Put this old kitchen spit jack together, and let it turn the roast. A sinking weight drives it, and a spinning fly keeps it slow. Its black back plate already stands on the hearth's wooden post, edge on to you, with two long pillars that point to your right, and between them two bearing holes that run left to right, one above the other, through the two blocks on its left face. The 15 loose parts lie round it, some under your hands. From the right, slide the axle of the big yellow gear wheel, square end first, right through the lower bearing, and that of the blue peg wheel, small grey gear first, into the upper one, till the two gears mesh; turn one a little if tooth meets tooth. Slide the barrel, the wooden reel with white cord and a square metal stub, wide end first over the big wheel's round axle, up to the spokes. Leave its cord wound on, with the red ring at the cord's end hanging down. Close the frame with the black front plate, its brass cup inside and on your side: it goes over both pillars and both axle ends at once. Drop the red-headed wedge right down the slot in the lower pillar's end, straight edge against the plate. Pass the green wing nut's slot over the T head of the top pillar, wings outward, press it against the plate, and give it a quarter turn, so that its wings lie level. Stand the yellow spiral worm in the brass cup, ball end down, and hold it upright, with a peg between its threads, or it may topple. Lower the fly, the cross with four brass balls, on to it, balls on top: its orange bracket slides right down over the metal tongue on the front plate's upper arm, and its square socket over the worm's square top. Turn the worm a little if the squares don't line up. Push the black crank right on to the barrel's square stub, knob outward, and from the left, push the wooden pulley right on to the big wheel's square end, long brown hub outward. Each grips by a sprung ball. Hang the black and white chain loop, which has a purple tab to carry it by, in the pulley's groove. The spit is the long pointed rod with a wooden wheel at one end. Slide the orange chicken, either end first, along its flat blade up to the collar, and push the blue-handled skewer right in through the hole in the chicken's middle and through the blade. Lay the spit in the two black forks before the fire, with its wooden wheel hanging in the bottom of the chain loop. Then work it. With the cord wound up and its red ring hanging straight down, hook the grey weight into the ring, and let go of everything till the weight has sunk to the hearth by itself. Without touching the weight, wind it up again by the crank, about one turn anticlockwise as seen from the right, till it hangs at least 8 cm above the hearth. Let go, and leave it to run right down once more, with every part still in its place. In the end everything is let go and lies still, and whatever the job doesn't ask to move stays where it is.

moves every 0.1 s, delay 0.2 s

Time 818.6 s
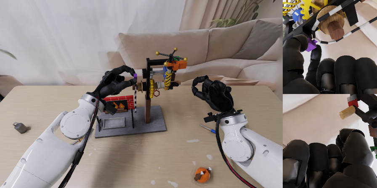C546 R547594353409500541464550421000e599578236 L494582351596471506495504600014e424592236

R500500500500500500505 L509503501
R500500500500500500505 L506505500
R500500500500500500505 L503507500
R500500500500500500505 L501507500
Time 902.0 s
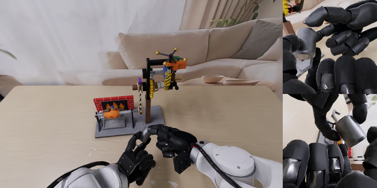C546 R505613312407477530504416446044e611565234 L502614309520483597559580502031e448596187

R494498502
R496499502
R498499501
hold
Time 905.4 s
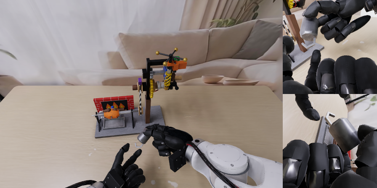C546 R503612314409473532508413451029e610567235 L490617298520480596560580504042e437591176

R514509520480507521490 L438490499507500501500
R513509519480507521490 L438490499507499502500
R513509519481507520490 L438490499507499502500
R513509518480507521490 L463495499504500501500
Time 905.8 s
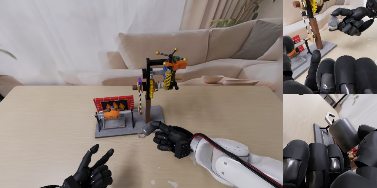C546 R508614322425458551534409475029e607570235 L465612298520470593560579513042e425586171

R513508518480507521490 L487501499
R512509518480507521490
R512508519480507521490
R512508518480507521490
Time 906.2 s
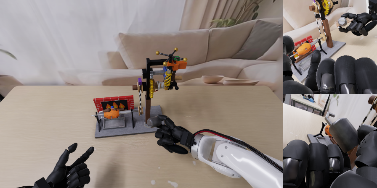C546 R513617330445456571560420496029e603574235 L456611298520467592559579516042e419583170

R513507518481507522490e485515498
R512507519481507522490e484515499
R512506520480508522490
R509502522482507519490
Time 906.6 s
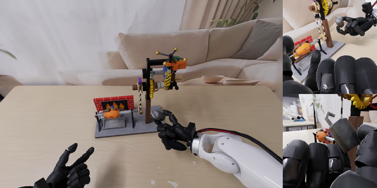C546 R518619338466465587582444510029e598579236 L456611298520467592559579516042e419583170

R505499523484505517490
R499491521492502510490
R494486519499501503490
R495490510
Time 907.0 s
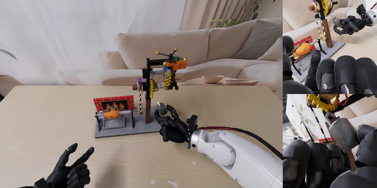C546 R520619347479480596593465513029e593581238 L456611298520467592559579516042e419583170

R497495503
hold
hold
hold
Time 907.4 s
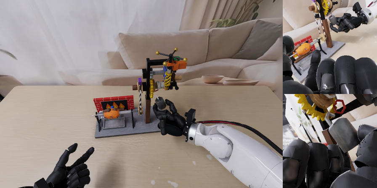C546 R519617350480479596593466512029e592582241 L456611298520467592559579516042e419583170

R499498502501500502490
R499496504501501503490
R500496504
R500496505502502502490
R500495506502502503490
R499497505501501503490
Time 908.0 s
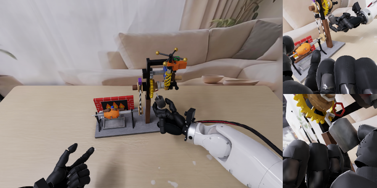C546 R519615351483477596594469510029e591582241 L456611298520467592559579516042e419583170

R500497506
R499498507
R499498506
R498499506
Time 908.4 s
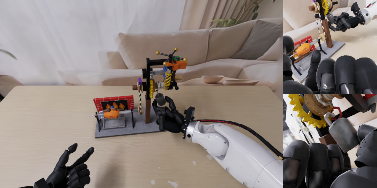C546 R519615354484476596595471508029e589582243 L456611298520467592559579516042e419583170

R498500506
R498499505
R498501505
R497502506
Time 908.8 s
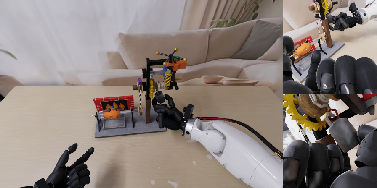C546 R518614356484475596595471508029e587582245 L456611298520467592559579516042e419583170

R497501505
R498503504
R498505504
R498505502
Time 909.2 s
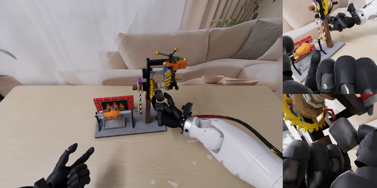C546 R518615358484475596595471508029e585582246 L456611298520467592559579516042e419583170

R498504500
R499506498
R499505498
R499502499
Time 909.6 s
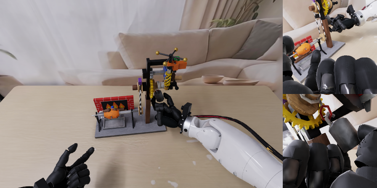C546 R518617359484475596595471508029e583582247 L456611298520467592559579516042e419583170

R498501499
R498500499
R498500499
R499500499
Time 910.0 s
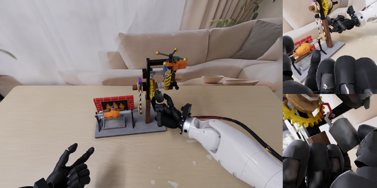C546 R517617359484476596595471508029e583583248 L456611298520467592559579516042e419583170

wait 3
R500500500501501500530
R500500500501501500530
R499501499500500500519
R500502499
R500502499
R500502499
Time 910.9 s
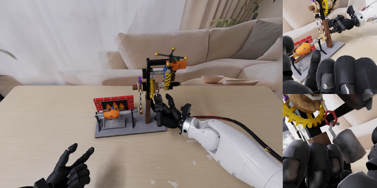C546 R517617359484474595595471508051e583583247 L456611298520467592559579516042e419583170

hold
hold
hold
R504508492
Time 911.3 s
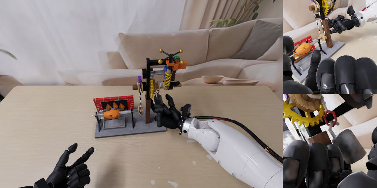C546 R517617359484475595595471508051e583583247 L456611298520467592559579516042e419583170

R507517483
R505515486
R504514487
R504512487
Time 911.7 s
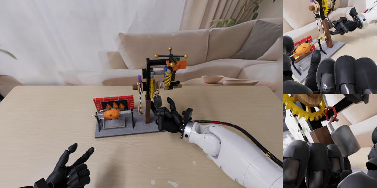C546 R519621354485475596595471507051e584584245 L456611298520467592559579516042e419583170

R505515486
R502510491
R502509493
R503508493
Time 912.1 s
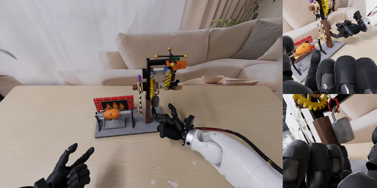C546 R520625350485474595596471507051e585585242 L456611298520467592559579516042e419583170

R504510492
R503509493
R503509493
R503508493
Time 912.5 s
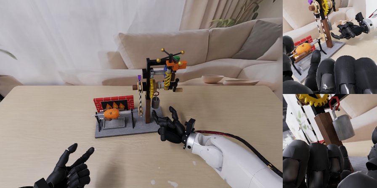C546 R521627348485474595596471507051e585585241 L456611298520467592559579516042e419583170

R503508494
R502506495
R501505497
R501504498
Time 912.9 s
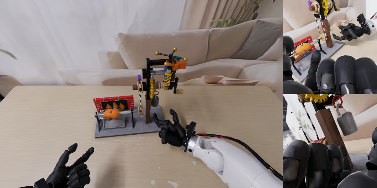C546 R522629346485474595596471507051e586586240 L456611298520467592559579516042e419583170

R501503499
R500502499
R500502499
hold
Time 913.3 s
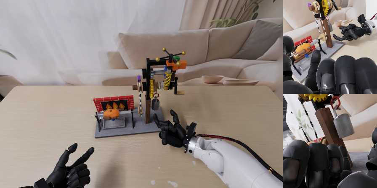C546 R522629346485474595596471507051e586586240 L456611298520467592559579516042e419583170

hold
hold
hold
hold
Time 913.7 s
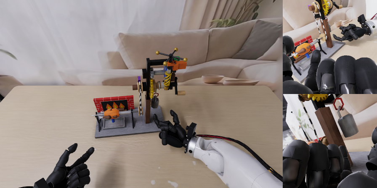C546 R522630346485474595595471508051e586586240 L456611298520467592559579516042e419583170

hold
hold
hold
hold
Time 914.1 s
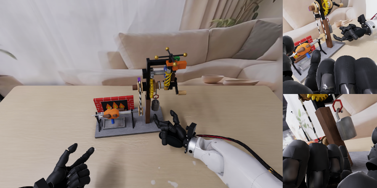C546 R522630346485474595595471508051e586586240 L456611298520467592559579516042e419583170

hold
hold
hold
hold
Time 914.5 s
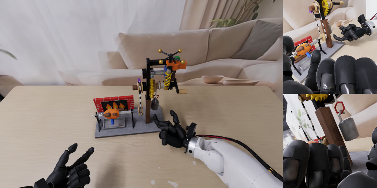C546 R522630346485474595595471508051e586586240 L456611298520467592559579516042e419583170

hold
hold
hold
R509488494508497491480
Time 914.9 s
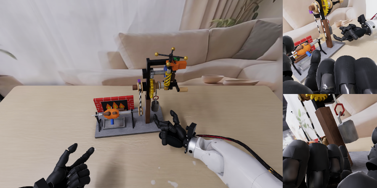C546 R522630346485474595595471508051e587585240 L456611298520467592559579516042e419583170

R518476487517494481480
R523468486520493479493
R519467485520492480500
R519468487520493480500
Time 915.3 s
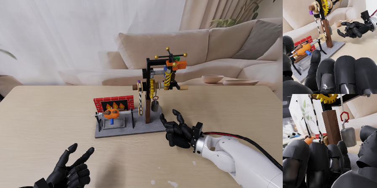C546 R529623342471462588586449507033e596580237 L456611298520467592559579516042e419583170

R520468489520493479500
R519470494521492479500
R519472499521492480500
R520475506520493480500
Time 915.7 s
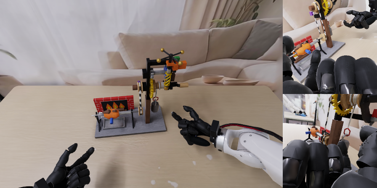C546 R538613337447452570564423496033e607570234 L456611298520467592559579516042e419583170

R520477511520493479500
R520479519521493479500
R521482524521493479500
R523483528520494480500
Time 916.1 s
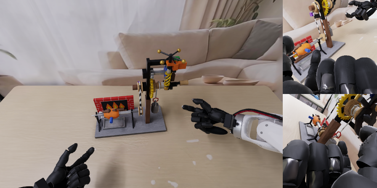C546 R546605340425455548539411477033e612562237 L456611298520467592559579516042e419583170

R521484529520494480500
R521485530520493479500
R521484530520493479500
R512488519512497489500e494498512
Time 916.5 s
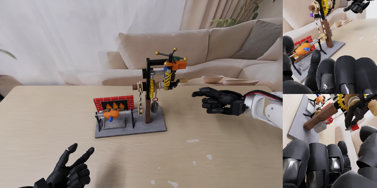C546 R555601351408471527514412454033e610558243 L456611298520467592559579516043e419583170

R502493507504499498500e497503503
R498499500
R499498501
R499498501
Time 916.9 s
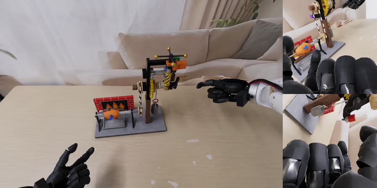C546 R558598355405478522506417445033e609557247 L456611298520467592559579516043e419583170

R498497500
R499498500
hold
hold
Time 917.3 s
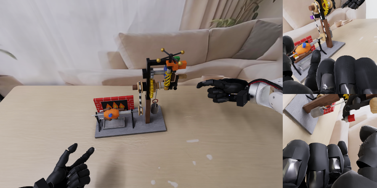C546 R558598355405478522507417445033e609557247 L456611298520467592559579516043e419583170

hold
hold
hold
hold
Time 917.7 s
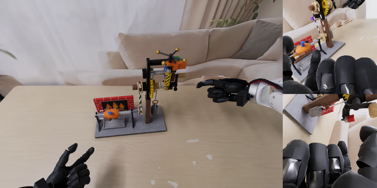C546 R558598355405478522507417445033e609557247 L456611298520467592559579516043e419583170

hold
hold
hold
hold
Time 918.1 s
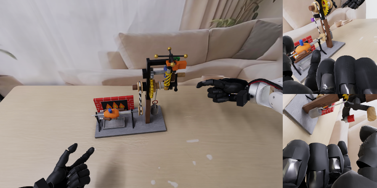C546 R558598355405478521507417444033e609557247 L456611298520467592559579516043e419583170

hold
hold
hold
hold
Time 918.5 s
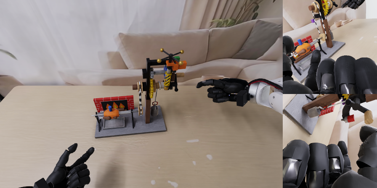C546 R558598355405478521507417444033e609557247 L456611298520467592559579516043e419583170

hold
hold
hold
hold
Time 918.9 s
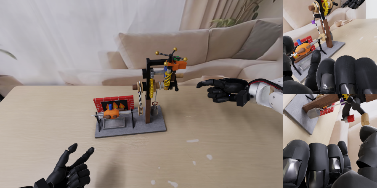C546 R558598355405478521507417444033e609557247 L456611298520467592559579516043e419583170

hold
hold
hold
hold
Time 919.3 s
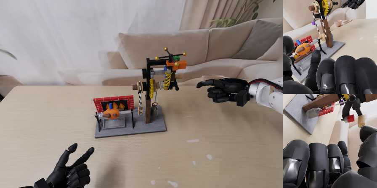C546 R558598355405478521507417444033e609557247 L456611298520467592559579516043e419583170

hold
hold
hold
hold
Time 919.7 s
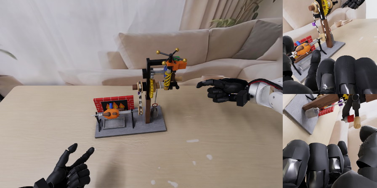C546 R558598355405478521507417444033e609557247 L456611298520467592559579516043e419583170

hold
hold
hold
hold
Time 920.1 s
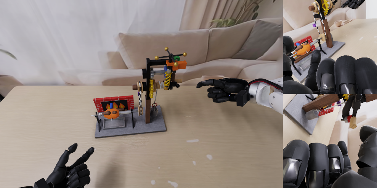C546 R558598355405478521507417444033e609557247 L456611298520467592559579516043e419583170

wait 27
R488508497
R476516494
R469521491499499501500
R469521490
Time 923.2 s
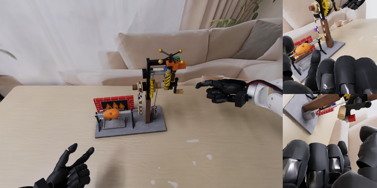C546 R554600355405478522506417444033e608559247 L456611298520467592559579516043e419583170

R482513493
R493504496
R500500500
hold
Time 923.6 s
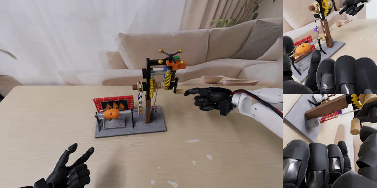C546 R546606352405477522508417445033e607561246 L456611298520467592559579516043e419583170

R497499501
R495497502
R493496502
R495497501
R494497501
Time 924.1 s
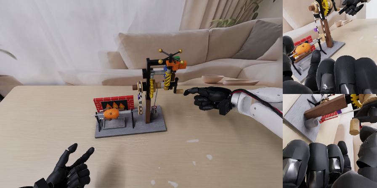C546 R545605353405477522507417445033e607561246 L456611298520467592559579516043e419583170

R493497502
R492497502
R493497502
R493497502
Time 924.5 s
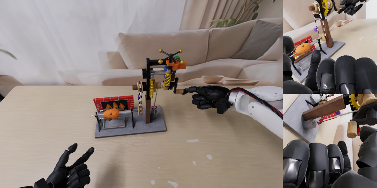C546 R543604353405477522507417445033e606562247 L456611298520467592559579516043e419583170

R493497502
R493498502
R493498502
R493498501
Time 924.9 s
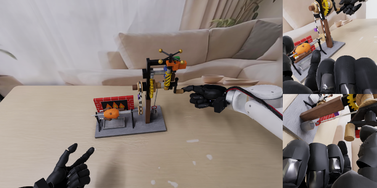C546 R541604354405477522507417445033e606562248 L456611298520467592559579516043e419583170

R493498501
R492498502
R493498502
R496498501
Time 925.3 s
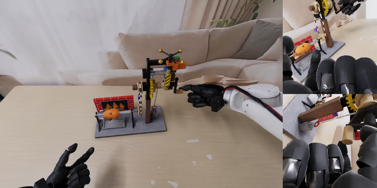C546 R538603354405477522507417445033e605562248 L456611298520467592559579516043e419583170

hold
hold
hold
R499500500500501500467
R499500500500501500467
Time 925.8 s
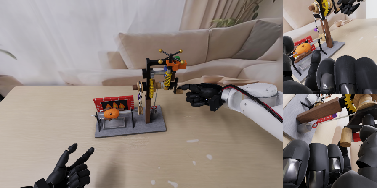C546 R538603355405477522507417445033e605562248 L456611298520467592559579516043e419583170

R500500499499500500492
R501500500499500500492
R501501500500500500492
hold
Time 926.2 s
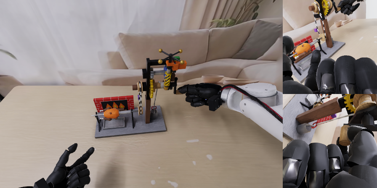C546 R537603354405477522507417445013e605562248 L456611298520467592559579516043e419583170

hold
hold
hold
R499502507
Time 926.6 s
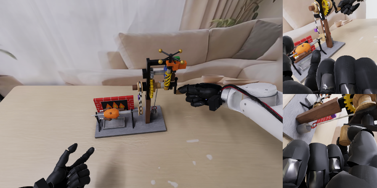C546 R537602355405477522507417445013e604562249 L456611298520467592559579516043e419583170

R499502514
R498499517
R498497517
R498493516
